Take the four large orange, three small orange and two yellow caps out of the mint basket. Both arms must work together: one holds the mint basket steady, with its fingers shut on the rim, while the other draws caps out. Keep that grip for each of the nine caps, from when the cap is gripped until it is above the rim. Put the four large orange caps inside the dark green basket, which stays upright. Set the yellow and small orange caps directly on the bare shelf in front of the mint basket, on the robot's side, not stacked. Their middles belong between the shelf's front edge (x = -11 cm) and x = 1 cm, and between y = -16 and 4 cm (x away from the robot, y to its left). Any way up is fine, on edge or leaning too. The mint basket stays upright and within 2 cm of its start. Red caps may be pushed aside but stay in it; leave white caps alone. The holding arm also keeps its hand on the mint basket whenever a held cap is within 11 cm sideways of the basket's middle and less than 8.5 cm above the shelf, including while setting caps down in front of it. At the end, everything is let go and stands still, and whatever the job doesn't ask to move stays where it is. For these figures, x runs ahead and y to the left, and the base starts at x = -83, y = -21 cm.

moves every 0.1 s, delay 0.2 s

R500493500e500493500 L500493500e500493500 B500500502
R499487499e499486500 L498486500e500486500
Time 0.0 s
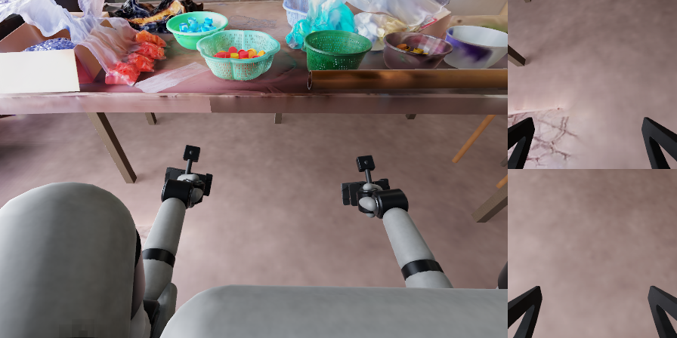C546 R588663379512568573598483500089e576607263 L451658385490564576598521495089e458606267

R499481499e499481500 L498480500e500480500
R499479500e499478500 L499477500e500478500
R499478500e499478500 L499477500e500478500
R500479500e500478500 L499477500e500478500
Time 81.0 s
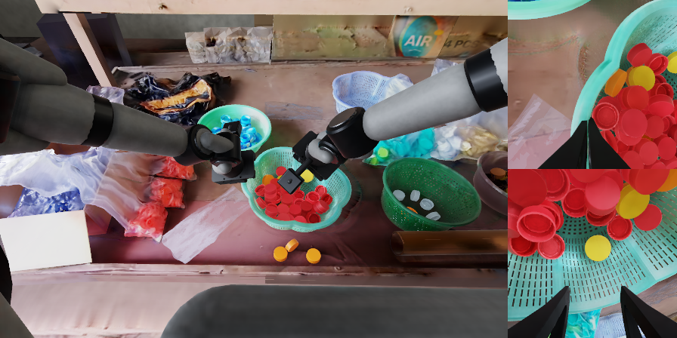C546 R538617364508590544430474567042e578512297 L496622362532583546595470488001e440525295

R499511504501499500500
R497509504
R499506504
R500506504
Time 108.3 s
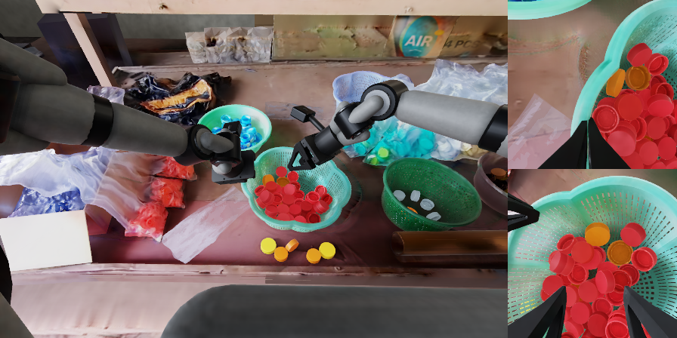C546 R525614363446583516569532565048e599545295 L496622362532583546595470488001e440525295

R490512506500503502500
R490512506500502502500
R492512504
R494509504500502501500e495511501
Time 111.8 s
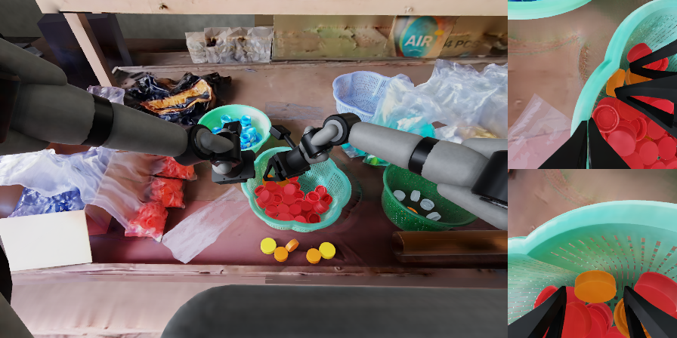C546 R512633371443580517571538559048e584560301 L496622362532583546595470488001e440525295

R495506500
R496505500
R498502499
hold
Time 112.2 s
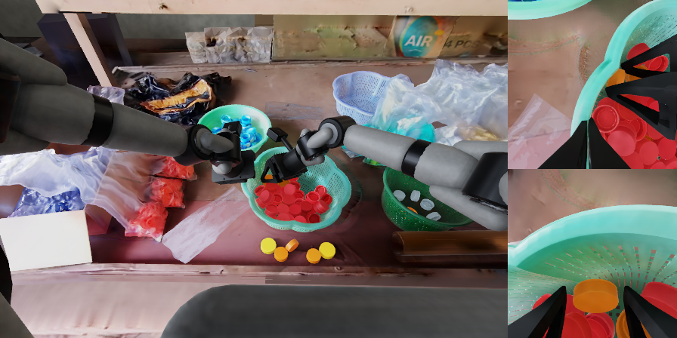C546 R510635371443580517571538559048e582561302 L496622362532583546595470488001e440525295

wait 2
R501501498
R502502496
R501502495
R501501497
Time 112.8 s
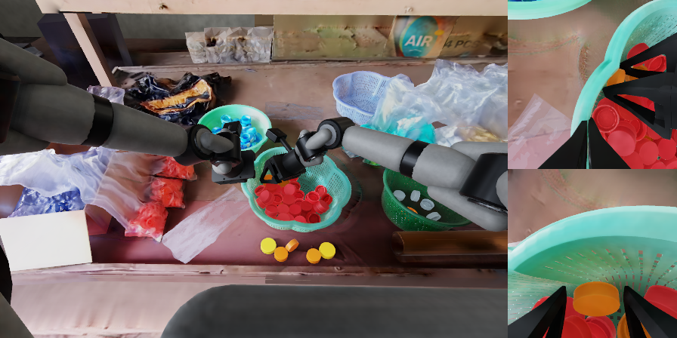C546 R509636371442580517571538560048e582561302 L496622362532583546595470488001e440525295

R501500498500499500495
R501500498500499500495
R501500498500500500492
R501500499500500500492
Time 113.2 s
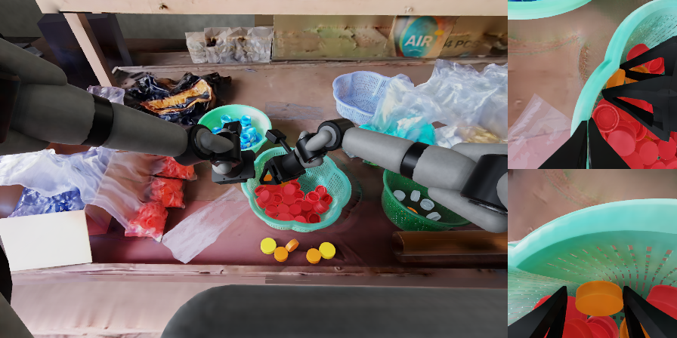C546 R509636370442580517570539560045e582562302 L496622362532583546595470488001e440525295

R500500499500500500492
R500499499500500500492
R500499500500500500492
R500499500500500500495
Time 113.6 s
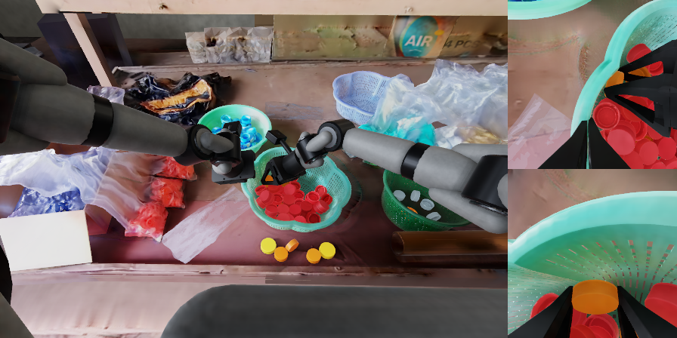C546 R509636370442580517570539560036e583562302 L496622362532583546595470488001e440525295

R500499500500500500495
R507488498500500500506
R514476496
R519462496
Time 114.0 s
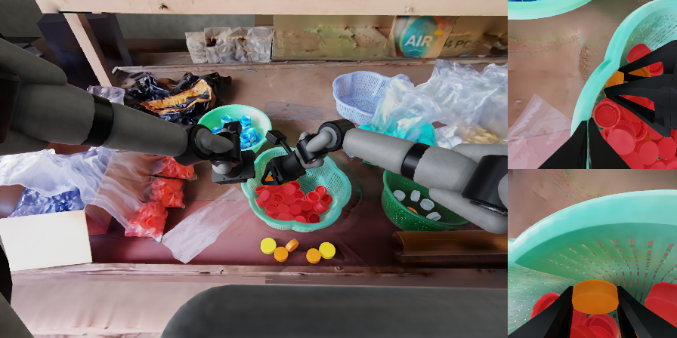C546 R510636370442579517570539560035e584561301 L496622362532583546595470488001e440525295

R521453497
R520448498
R520448498
R514468499
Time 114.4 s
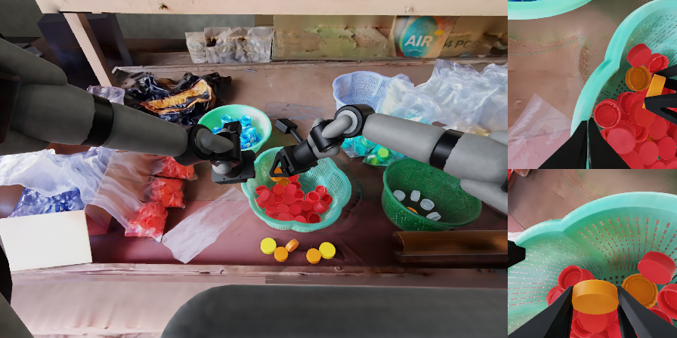C546 R515622367441579516569539560035e591555299 L496622362532583546595470488001e440525295

R506488500e504497498
R502499499e500504500
R499502496
hold
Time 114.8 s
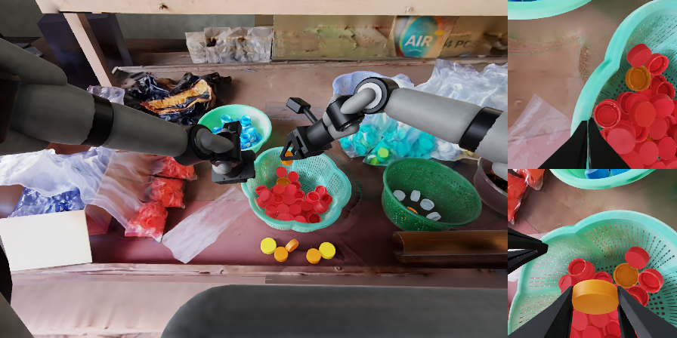C546 R521611368442579518570538560035e596548297 L496622362532583546595470488001e440525295

R500498500
R499497500
hold
hold
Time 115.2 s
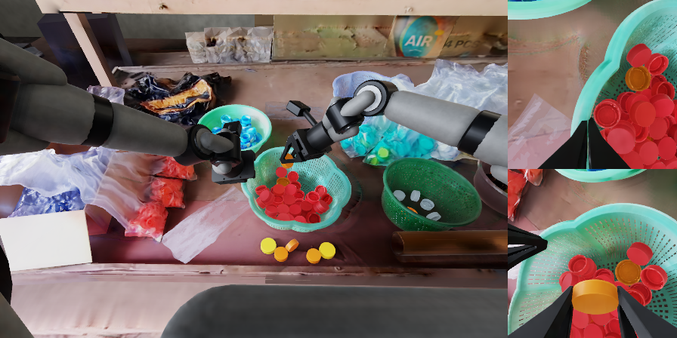C546 R521612367442580517570539560035e596549297 L496622362532583546595470488001e440525295

hold
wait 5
R518487496500498498500
R535474492501496496500
R546478494503495494500
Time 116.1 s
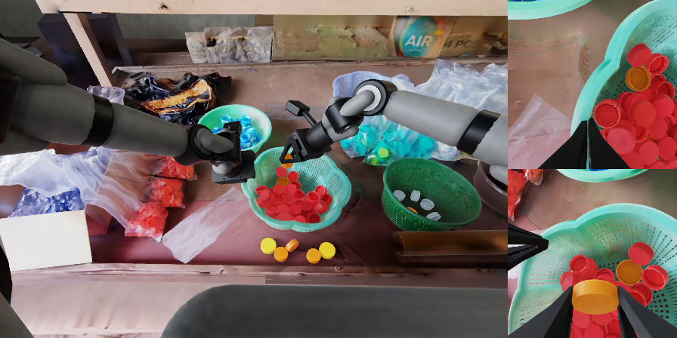C546 R520612366442580516570539561035e597548296 L496622362532583546595470488001e440525295

R547491496503495492500
R541499492501494493500
R525501493499496496500
R526500494500496495500
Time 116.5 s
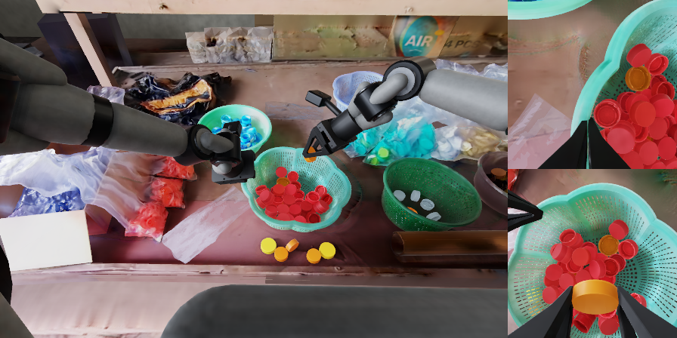C546 R535605363447584514567531567035e604540292 L496622362532583546595470488001e440525295

R532499493501494494500
R539499491501493493500
R528499497501497495500
R524498496502496496500
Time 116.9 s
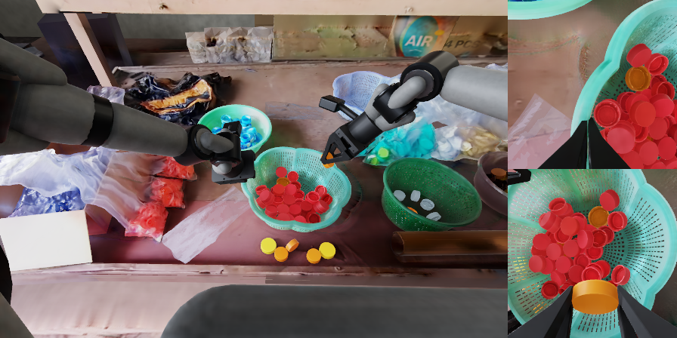C546 R546605360453587510563526573035e607535287 L496622362532583546595470488001e440525295

R528499493502493495500
R539499491501493493500
R528498497501497496500e508493489
R524497496501496496500e507494489
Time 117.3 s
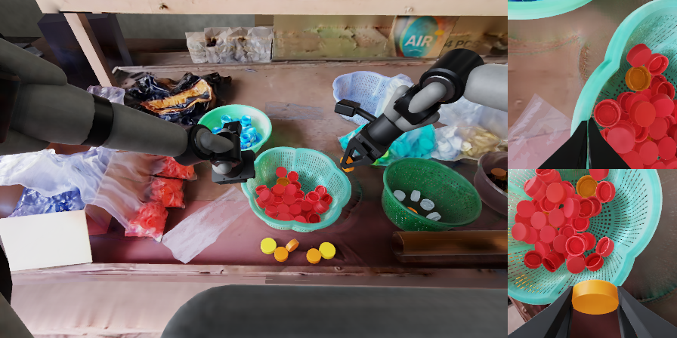C546 R557606357459591508559520578035e610531283 L496622362532583546595470488001e440525295

R529499492501494495500
R537501489501493494500
R528500494501497496500
R525497496501496496500
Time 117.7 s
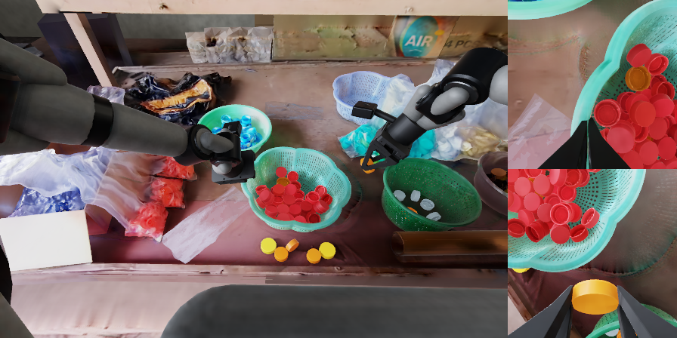C546 R568606355465593507555515582035e613527278 L496622362532583546595470488001e440525295

R529498494501493495500
R537499491501492493500
R527499494501497495500
R525499494500496496500
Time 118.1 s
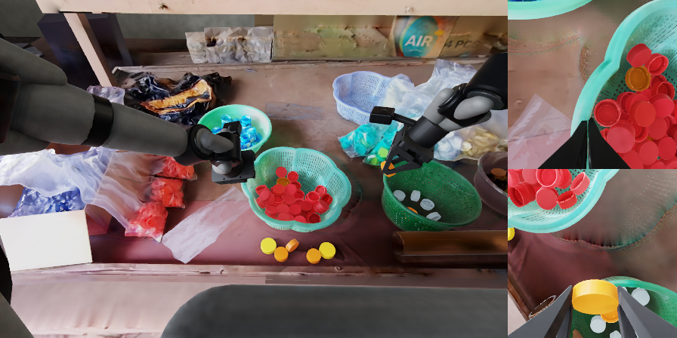C546 R580606353471596506549510587035e614524273 L496622362532583546595470488001e440525295

R530499492500494495500
R534499491501494494500
R530499494501497495500
R523502495500497496500
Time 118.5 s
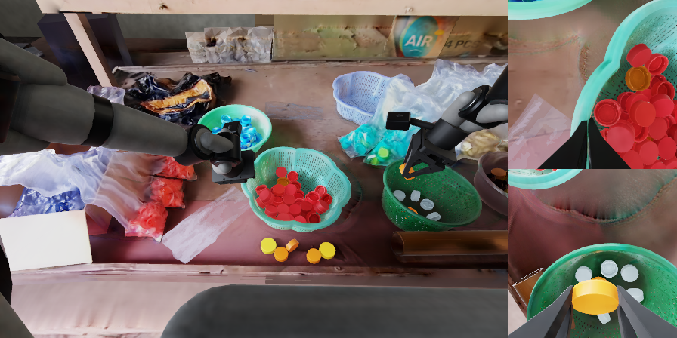C546 R589606350477597505543505590035e616521269 L496622362532583546595470488001e440525295

R520505495500497497500
R517506494499497498500
R518505495499499497500
R514506495499499498500
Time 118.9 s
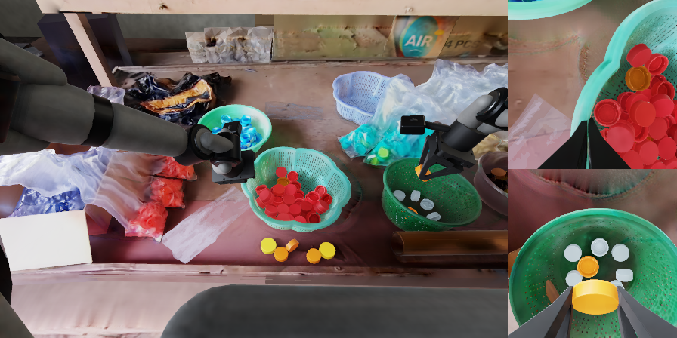C546 R597606350482598506538501592035e616520266 L496622362532583546595470488001e440525295

R511505495500498499500
R512504495
R513504495499499498500
R512504497
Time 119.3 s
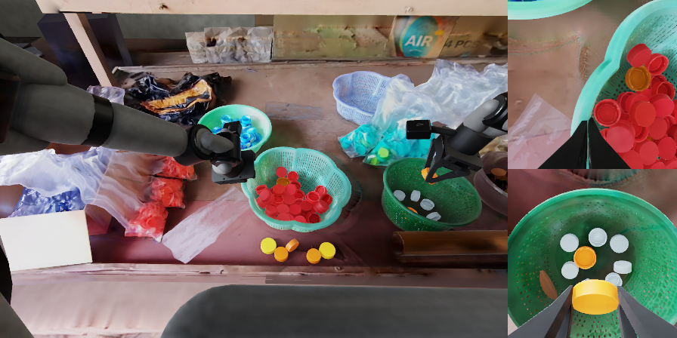C546 R601607349484599506536500593035e617520265 L496622362532583546595470488001e440525295

R509503497499499498500
R506502496
R504501496
R503501497
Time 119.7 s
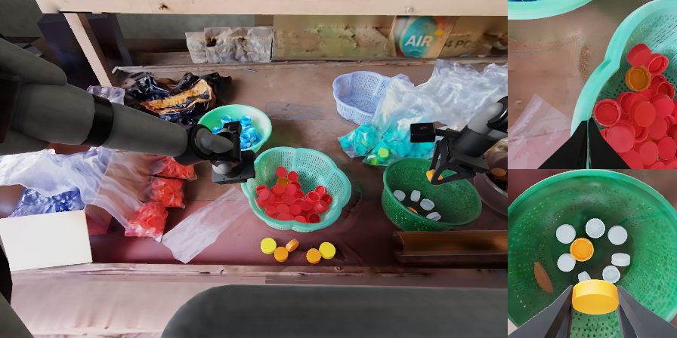C546 R604608348487599506535499594035e617520265 L496622362532583546595470488001e440525295

R504501497
R504500497
R503500498
R502500499
hold
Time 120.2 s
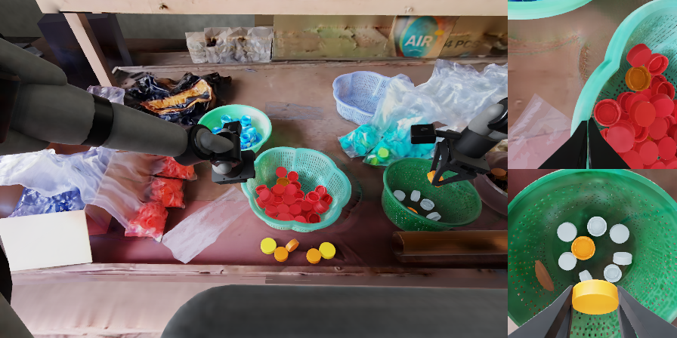C546 R604609348487599505535500594035e617520265 L496622362532583546595470488001e440525295

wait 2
R502507498498493501500
R503515496496485501500
R504521494495483500500
R500521495495482500500
